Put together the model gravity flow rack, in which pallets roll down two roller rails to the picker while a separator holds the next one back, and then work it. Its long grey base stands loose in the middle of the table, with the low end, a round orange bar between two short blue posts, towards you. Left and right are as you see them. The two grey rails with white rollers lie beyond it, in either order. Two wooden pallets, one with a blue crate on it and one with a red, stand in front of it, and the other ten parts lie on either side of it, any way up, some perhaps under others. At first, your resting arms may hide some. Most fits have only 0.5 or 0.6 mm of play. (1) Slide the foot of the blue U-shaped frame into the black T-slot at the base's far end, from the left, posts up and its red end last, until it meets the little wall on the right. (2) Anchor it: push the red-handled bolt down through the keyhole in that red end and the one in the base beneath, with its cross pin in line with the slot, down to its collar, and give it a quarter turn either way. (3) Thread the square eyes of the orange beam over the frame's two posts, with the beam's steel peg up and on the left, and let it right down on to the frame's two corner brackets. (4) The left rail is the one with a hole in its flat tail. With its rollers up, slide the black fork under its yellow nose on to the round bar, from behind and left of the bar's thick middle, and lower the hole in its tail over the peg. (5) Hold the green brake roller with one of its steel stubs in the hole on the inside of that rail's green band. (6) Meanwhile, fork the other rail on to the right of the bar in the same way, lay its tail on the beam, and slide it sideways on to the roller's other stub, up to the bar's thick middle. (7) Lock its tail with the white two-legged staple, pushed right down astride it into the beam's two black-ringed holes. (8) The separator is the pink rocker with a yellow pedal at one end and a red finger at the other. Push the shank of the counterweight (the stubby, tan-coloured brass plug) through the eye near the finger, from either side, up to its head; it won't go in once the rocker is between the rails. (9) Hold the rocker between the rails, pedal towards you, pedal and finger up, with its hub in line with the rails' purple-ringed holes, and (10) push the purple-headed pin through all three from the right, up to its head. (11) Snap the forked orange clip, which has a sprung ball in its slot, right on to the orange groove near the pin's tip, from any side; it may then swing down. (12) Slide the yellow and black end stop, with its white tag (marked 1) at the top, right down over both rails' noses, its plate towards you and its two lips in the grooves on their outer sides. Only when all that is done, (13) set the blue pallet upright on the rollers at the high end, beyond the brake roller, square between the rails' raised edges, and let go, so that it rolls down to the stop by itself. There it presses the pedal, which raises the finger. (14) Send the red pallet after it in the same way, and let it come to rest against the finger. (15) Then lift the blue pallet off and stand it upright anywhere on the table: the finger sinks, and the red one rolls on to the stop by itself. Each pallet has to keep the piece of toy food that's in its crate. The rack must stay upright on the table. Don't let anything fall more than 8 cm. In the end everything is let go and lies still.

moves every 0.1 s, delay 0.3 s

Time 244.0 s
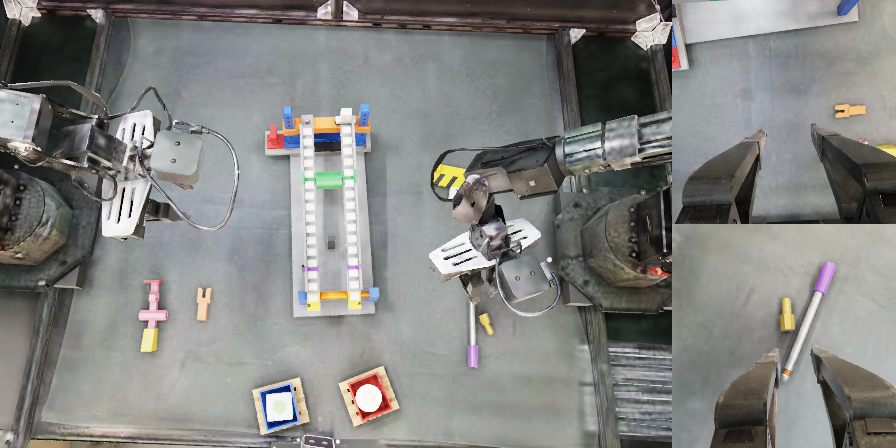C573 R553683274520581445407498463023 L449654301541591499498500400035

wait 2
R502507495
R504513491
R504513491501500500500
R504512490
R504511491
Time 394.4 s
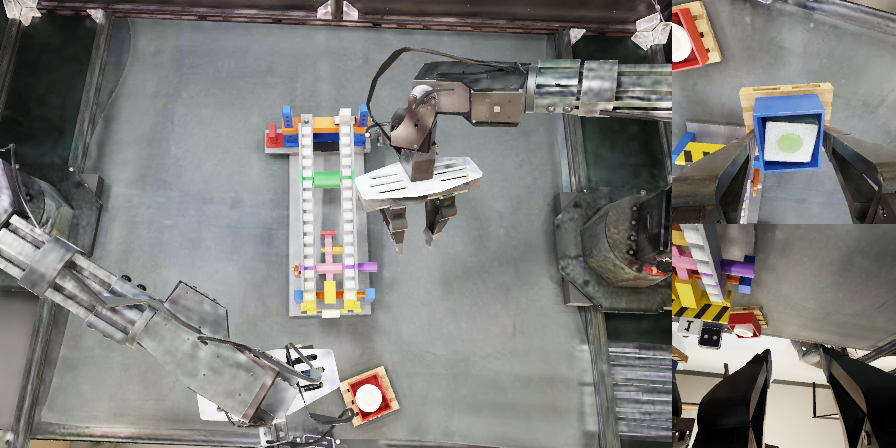C573 R524658288503586448596511524036 L479664248500600502403500478048

R509498503507490507500 L505497532501502500490
R510497503508488508500 L506499541502502501490
R507498502505492506500 L503503532
R508499503505492506500 L502505532502501502490
R509499504507490507500 L501506534502503502490
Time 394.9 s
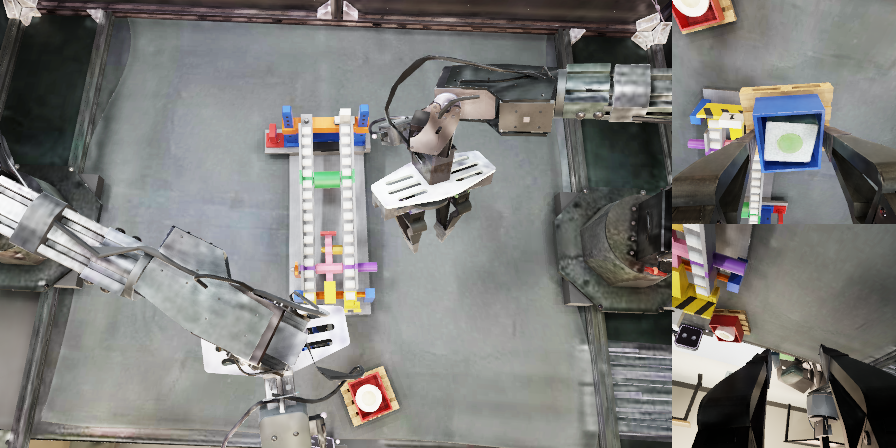C573 R528657289501590457591517539036 L482656260501600503402502481048

R510498504508488507500 L503506541502503502490
R507498502506492505500 L502506533
R507499503506492506500 L502506532502501502490
R509499504507490507500 L502508534502502502490
R510499504508488508500 L503508539502502502490
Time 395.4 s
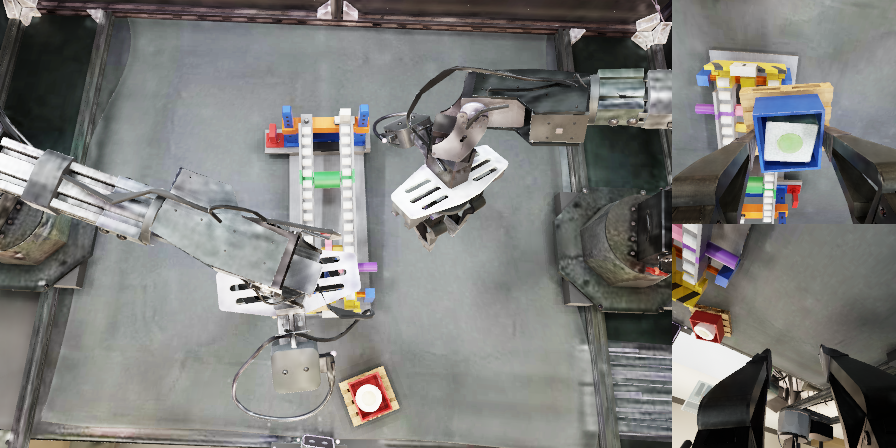C573 R531657291499593464583520552036 L485655273501600505401502485048

R507500503505492505500 L502508532
R507500503505492505500 L501507532502501502490
R508500504507490506500 L501507534502503503490
R509499504508488508500 L503507540502503502490
R506499503506491506500 L502507532
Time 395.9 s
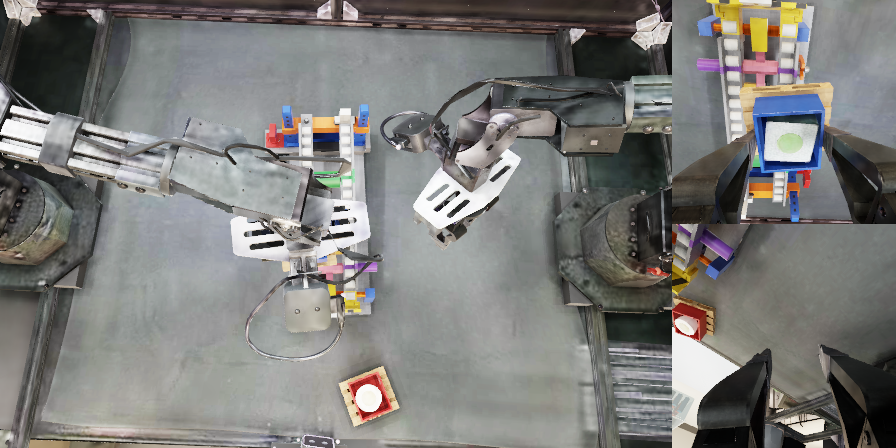C573 R535656292495596472574522564036 L488655288501600507401502486048

R507500503506492505500 L503508532501501502490
R508500504507490506500 L504508533501502502490
R509499504507488508500 L506508539502503502490
R506500503505491506500 L504509531
R506500504506492506500 L505512531501501503490
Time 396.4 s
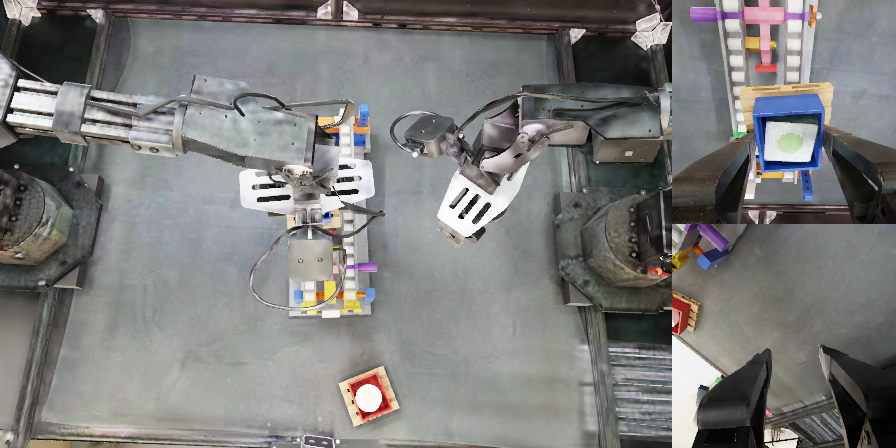C573 R539656293490597480562522576036 L489655303501600509400502491048

R508500504507490506500 L505514534501502503490
R509500504508488507500 L506515538501502503490
R511500505509486508500 L505518538501501503490
R511500505510486509500 L504521532501501503490
R509500504508489508500 L504520521501501503490
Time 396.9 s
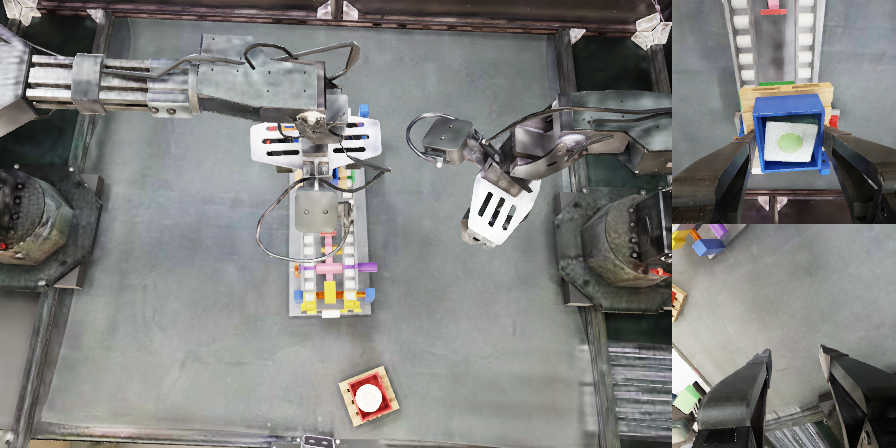C573 R543655294483598487548520586036 L492655318502599511400503495048

R510500505509487508500 L503516511
R511501506510486508500 L501513504
R508500505508489507500 L500511501
R506501504507490506500 L500511501
R506501504506490505500 L499508501
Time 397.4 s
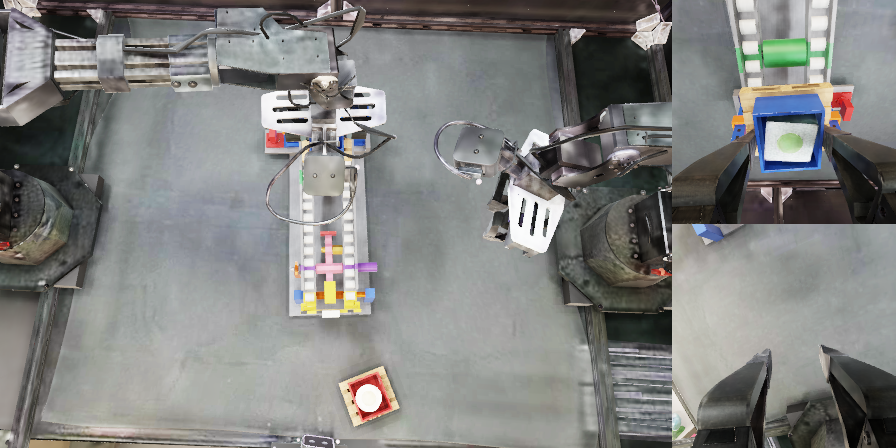C573 R547654296474596494530515594036 L494658328502599512400502496048

R506501503506491505500 L499505501
R505502503506492504500 L500503500
R504501503506492505500
R505501503506492505500
R504502503505493504500
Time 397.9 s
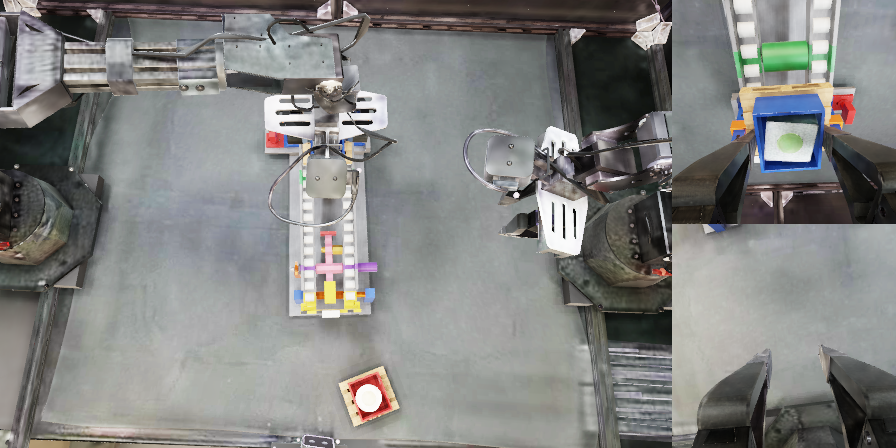C573 R552654297464593499513506599036 L494660328500599512400500496048

R501502502503495502500
R499503501
R498503501
R498503501
R498503501
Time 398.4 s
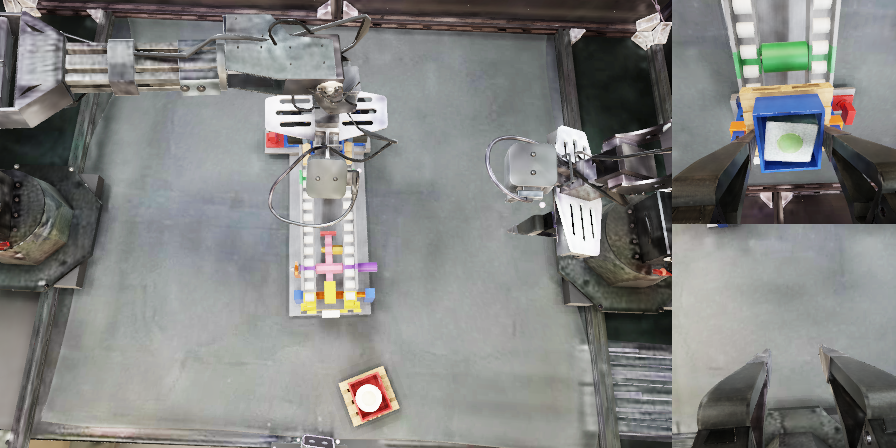C573 R554653298459591501503501600036 L494660328500599512400500496048

R498502501
R499501501
hold
hold
hold
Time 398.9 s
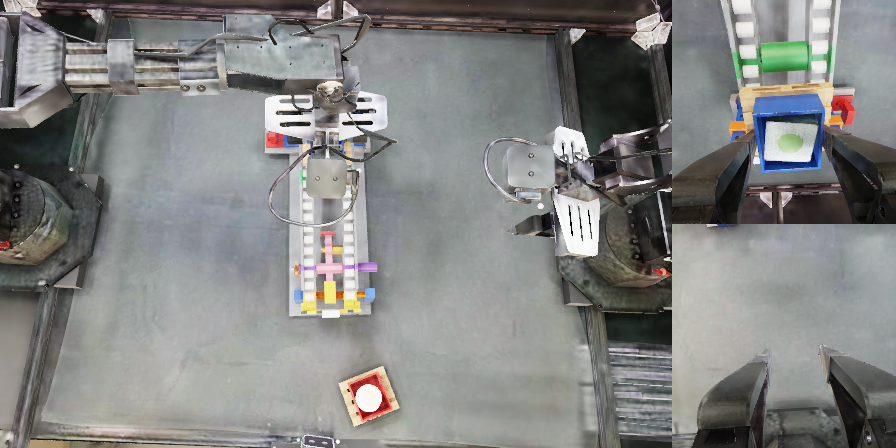C573 R554654298459591501503500600036 L494660328500599512400500496048

L499502501
L499504502
L498504501
L498504500
L497503500
L497503500
L498503499
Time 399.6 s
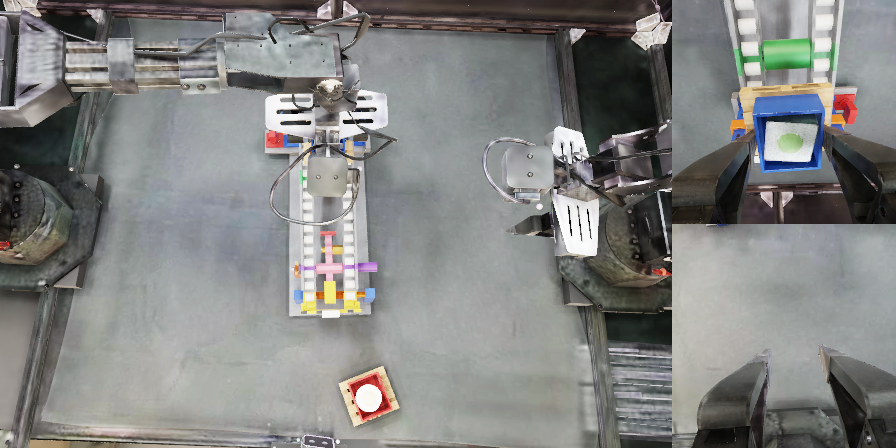C573 R554654298459591501502500600036 L494661329500599512400501496048

L498503499
L499502499
L499502499
hold
hold
hold
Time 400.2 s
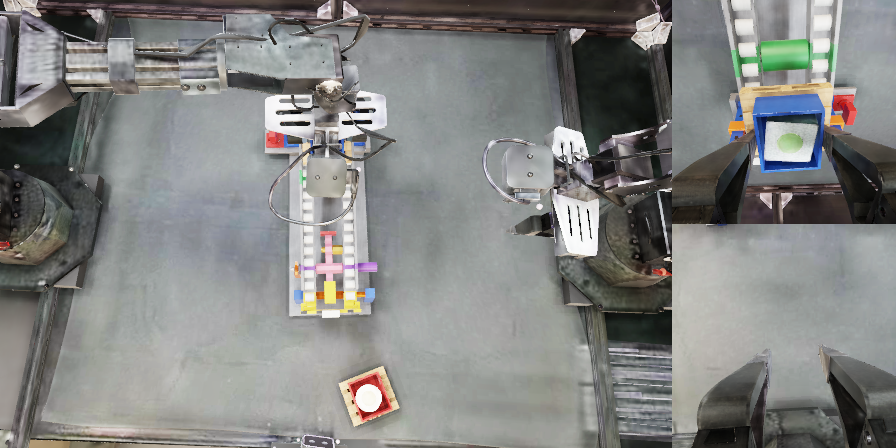C573 R554654298459591501502500600036 L494661329500599512400500496048

hold
L500501500499500501490
L500504500
L501504500
L501504501
L501505501
L501506502
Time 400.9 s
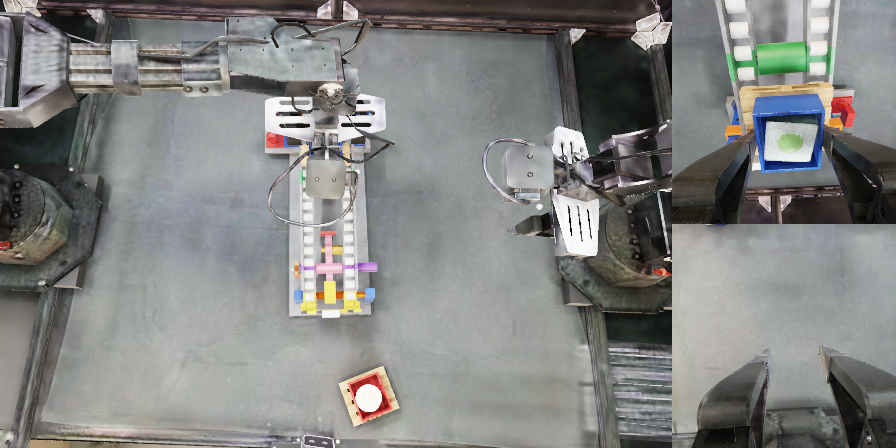C573 R554654298459591501502500600036 L493663329498599512400499497048

L500504502
L499503501
hold
hold
hold
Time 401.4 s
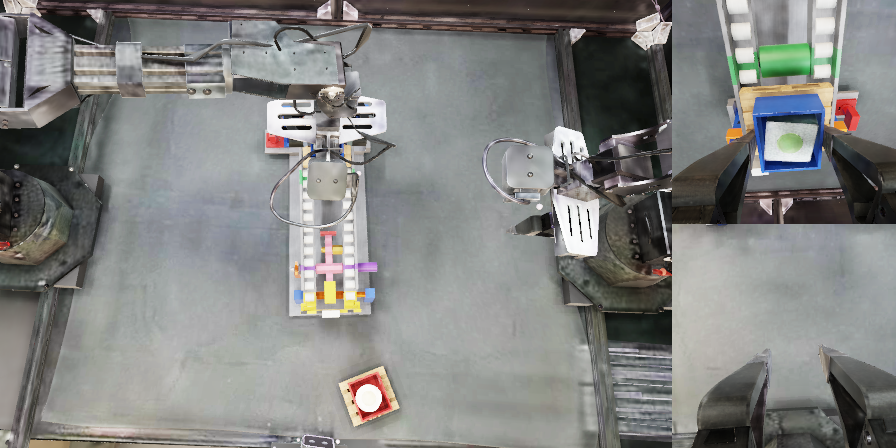C573 R554654298459591501502500600036 L494664329499599512400499497048

hold
hold
hold
L500500501500500500515
L500500501501500500515
L500500501501500500512
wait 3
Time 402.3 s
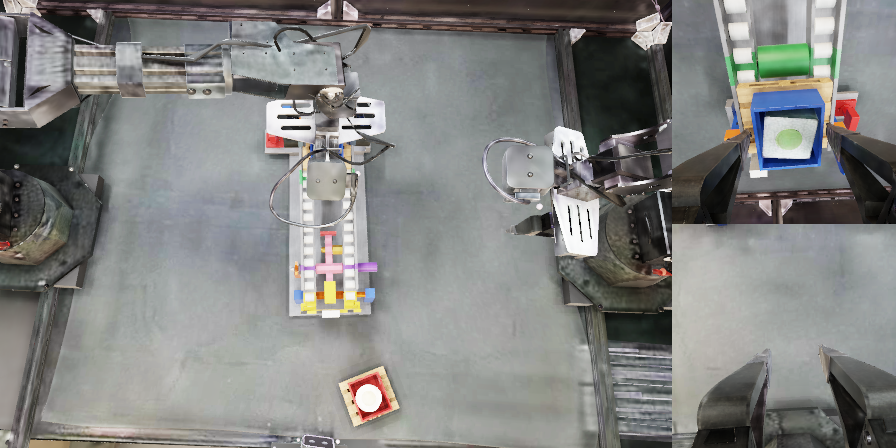C573 R554654298459591501502500600036 L494665329499599512400499497060

hold
hold
L501492498
L501485498
L503476497
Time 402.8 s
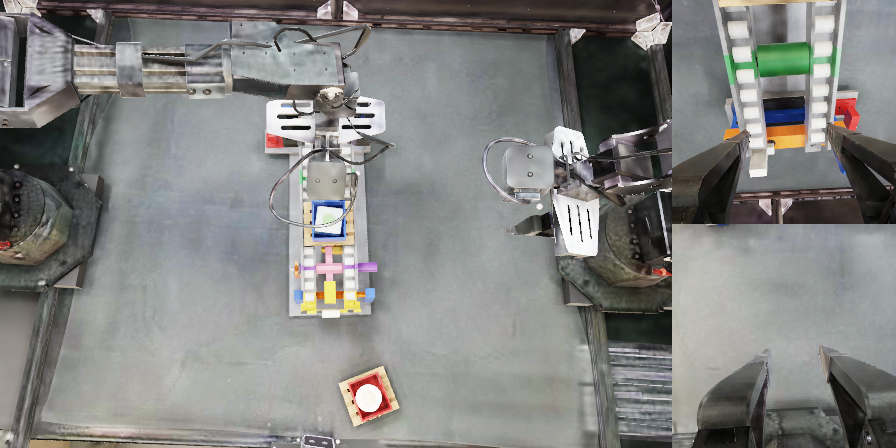C573 R554654298459591501502500600036 L494665330498599512400499497061

L504471495
L504468495
L503467493
L503474495
L503483496500501497500
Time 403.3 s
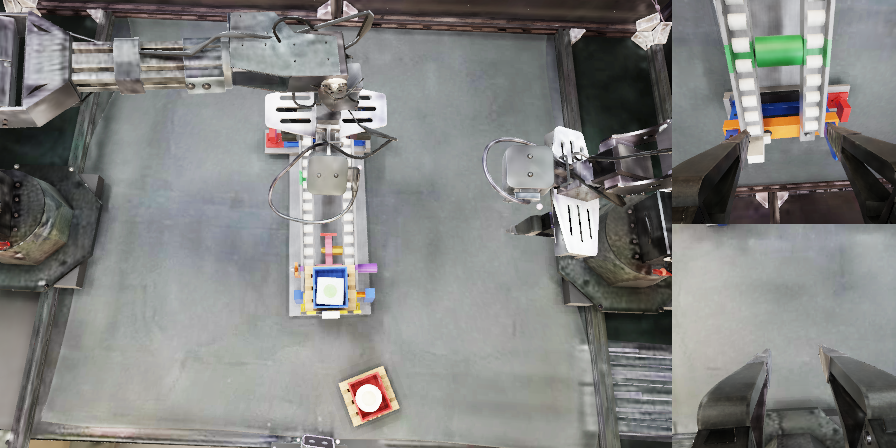C573 R554654298459591501502500600036 L493661330496599512400497496061

L503489497500501497500
L503490496500501497500
L503490496500501497500
L503491496
L503493497
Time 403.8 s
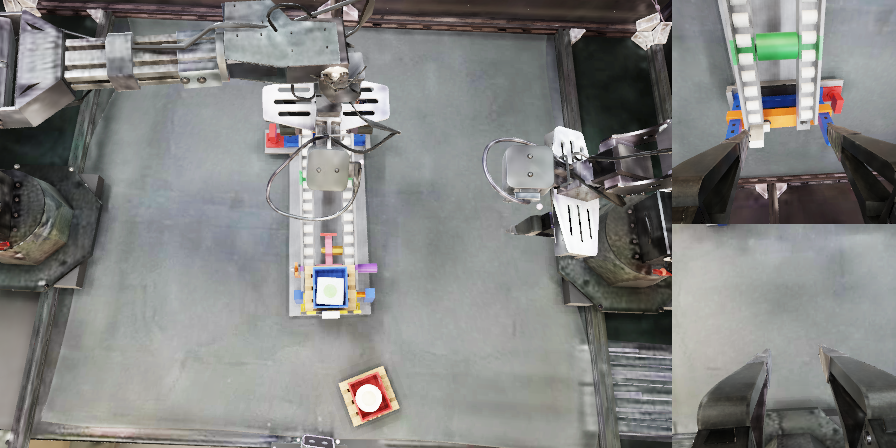C573 R554654298459591501502500600036 L493655329496599512400497495061

L502495498
L502497500
hold
hold
hold
